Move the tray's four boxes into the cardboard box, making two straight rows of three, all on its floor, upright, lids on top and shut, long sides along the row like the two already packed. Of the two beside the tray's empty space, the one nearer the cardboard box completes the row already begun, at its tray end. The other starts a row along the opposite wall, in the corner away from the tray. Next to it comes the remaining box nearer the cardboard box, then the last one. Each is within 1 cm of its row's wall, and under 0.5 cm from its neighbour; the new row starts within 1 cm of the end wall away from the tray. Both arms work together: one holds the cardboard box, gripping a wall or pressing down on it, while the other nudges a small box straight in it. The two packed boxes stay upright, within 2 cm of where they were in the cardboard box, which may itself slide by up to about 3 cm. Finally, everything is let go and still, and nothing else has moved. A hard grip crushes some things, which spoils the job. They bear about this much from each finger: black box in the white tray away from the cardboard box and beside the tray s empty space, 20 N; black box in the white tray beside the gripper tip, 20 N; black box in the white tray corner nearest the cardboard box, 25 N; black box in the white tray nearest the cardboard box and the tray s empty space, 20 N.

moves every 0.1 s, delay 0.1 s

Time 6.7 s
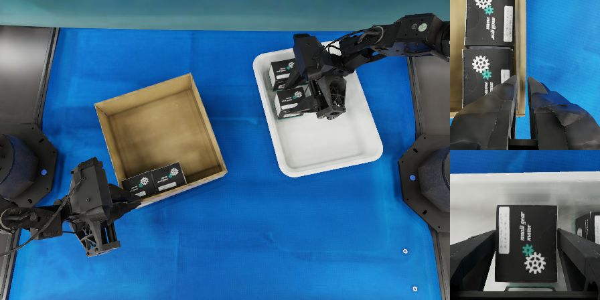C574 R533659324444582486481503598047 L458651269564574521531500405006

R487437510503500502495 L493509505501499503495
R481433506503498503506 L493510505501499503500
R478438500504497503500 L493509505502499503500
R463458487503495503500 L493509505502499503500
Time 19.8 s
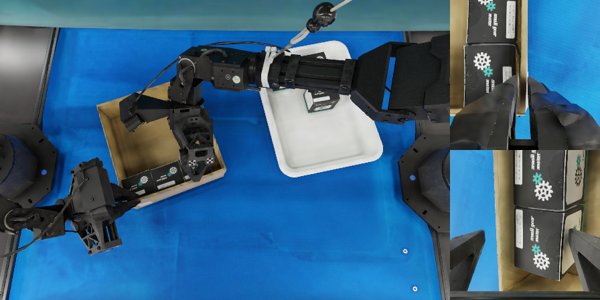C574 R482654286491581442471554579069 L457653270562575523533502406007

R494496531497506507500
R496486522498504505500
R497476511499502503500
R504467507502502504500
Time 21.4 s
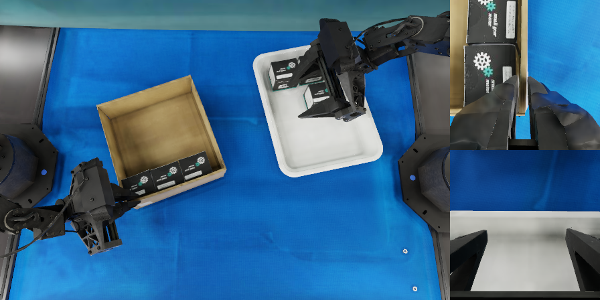C574 R535641318432572485480501598064 L457653270562575523533502406007

R556516527498503500500
R543514519497502500500
R532513512497501499500
R517511504497500499500
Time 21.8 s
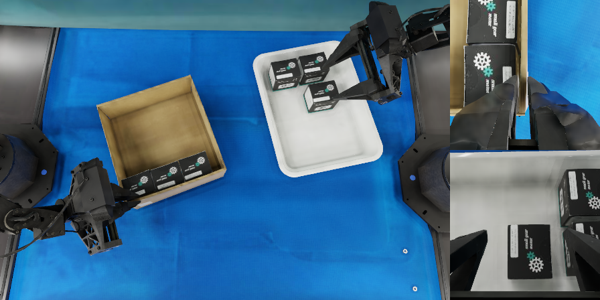C574 R551643327430570489483498599064 L457653270562575523533502406007

R509510499497500499500
R505509497497500499500
R504509497497500498500
R504509497496501498500
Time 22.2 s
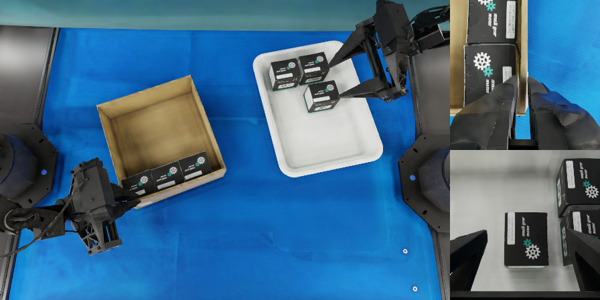C574 R554644329430570489482498598064 L457653270562575523533502406007

R504509498496501499500
R503507498497501499500
R502504499
R501502499
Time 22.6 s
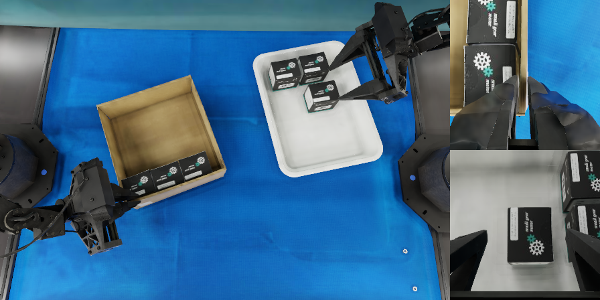C574 R555646328430571487483501599064 L457653270562575523533502406007

hold
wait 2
R499510500500500498500
R499520500501499496500
R497526500501499495500
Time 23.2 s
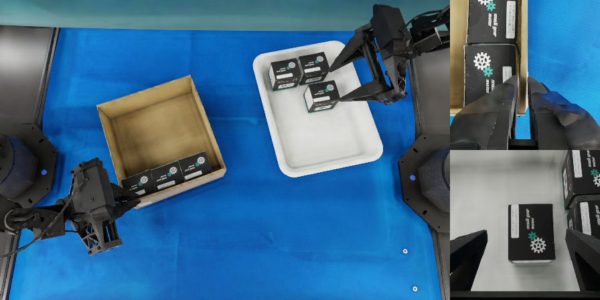C574 R555648329432572488484502599064 L457653270562575523533502406007

R496527499501498495500
R495524499501498496500
R495520499501498497500
R496512498
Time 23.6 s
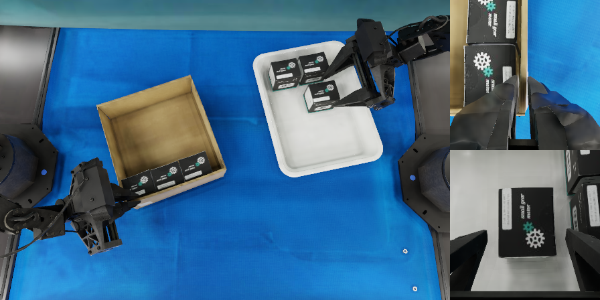C574 R555657329436576488484502599064 L457653270562575523533502406007

R497505497
R497501499501499500488
R497499501501498500488
R497499500501498500493
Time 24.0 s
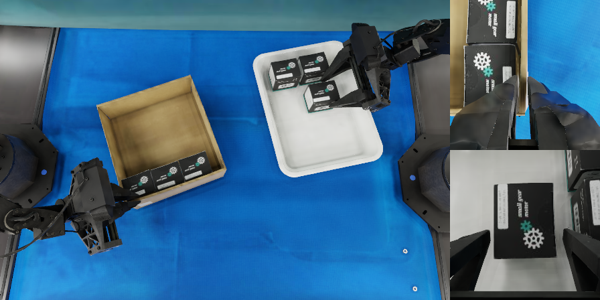C574 R555660330437577489484502599057 L457653270562575523533502406007

R497498500
R497498500
R497498500
R497498500
R497498500
R497498500
R497498501
R498498501
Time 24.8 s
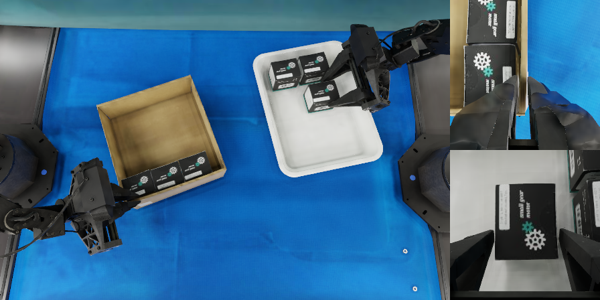C574 R554660329437577488483502599053 L457653270562575523533502406007

hold
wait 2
R500499500500500500495
R500499499500500500495
R500499499500500500491
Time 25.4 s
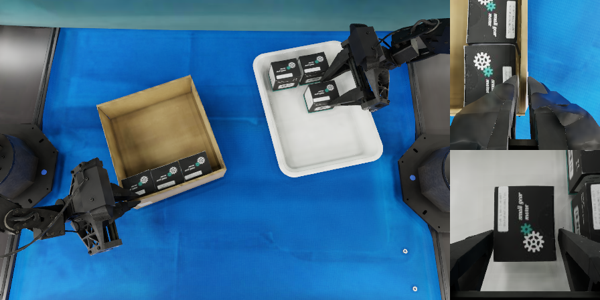C574 R554660329437577488482501598050 L457653270562575523533502406007

R500499499500500500491
R498487501500500500491
R495474503500500500495
R492452506501500501495
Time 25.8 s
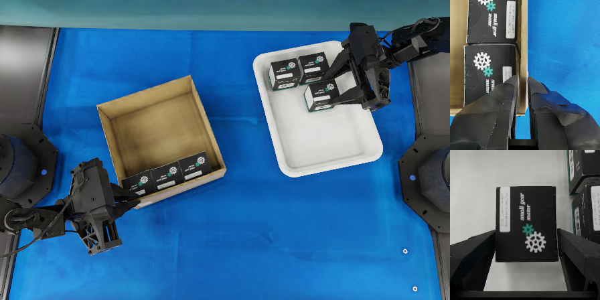C574 R554658329437577487482502598047 L457653270562575523533502406007

R491437507501500501495
R481440504501499500506
R470450500
R448472492502496500500
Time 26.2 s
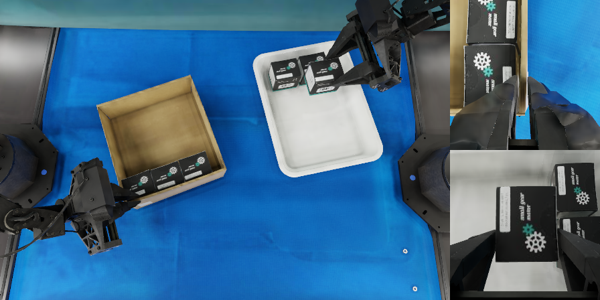C574 R549639331437577487483503598047 L457653270562575523533502406007

R431487487502495501500
R420499484501495501500
R417504484500496500500
R417505485500497500500
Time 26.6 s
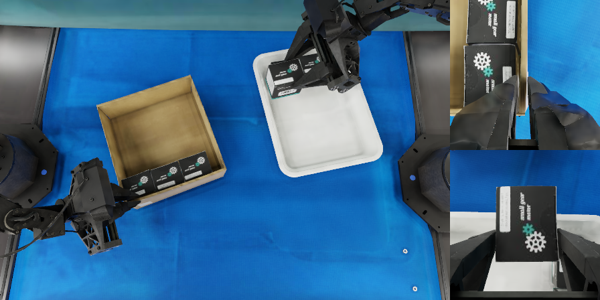C574 R526635326439577483476502597047 L457653270562575523533502406007

R416504485501497501500
R415503485501497501500
R415501486501497501500
R415501485501496501500
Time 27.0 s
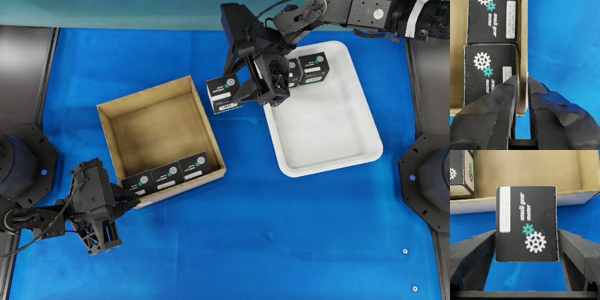C574 R497637319440578480472503596047 L457653270562575523533502406007

R416501484501496502500
R421500486501496502500
R426498486502497502500
R445495491502498502500
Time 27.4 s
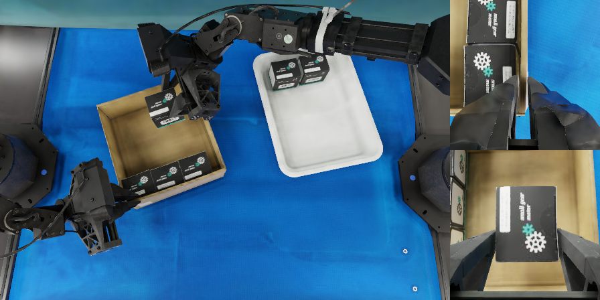C574 R468640313442578477467503594047 L457653270562575523533502406007

R461492494501499503500
R479490500
R490490504
R495489504
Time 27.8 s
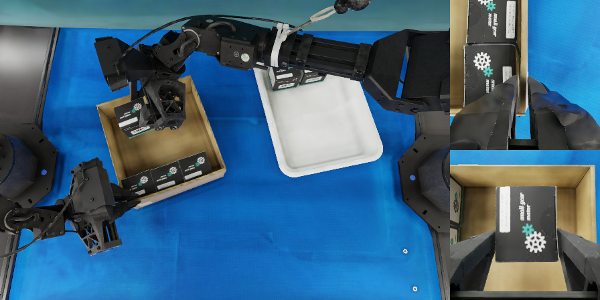C574 R457641310443578475464503593047 L457653270562575523533502406007

R496489505
R497490505
R497492504
R498493503
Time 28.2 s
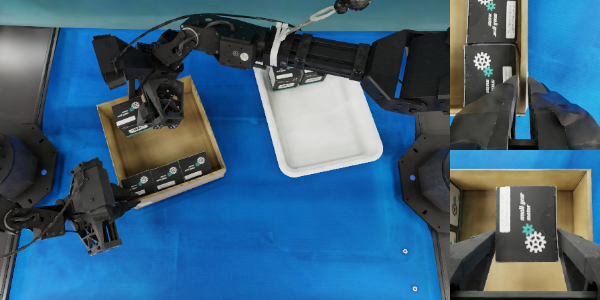C574 R456640310442578476464502593047 L457653270562575523533502406007

R499494503
R500496503
R500496502
R500496502
R501496502
R500497501
R500497501
